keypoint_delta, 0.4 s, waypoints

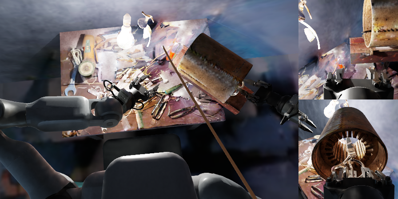R 365 954 300, -62 53 58, 62 -12 78, 39. L 16 993 327, 54 58 62, 76 0 -66, 59. Camera 1339, 0 97 24, 100 0 0

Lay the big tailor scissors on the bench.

R435505543514513506502502499 L500500500503500497497500503
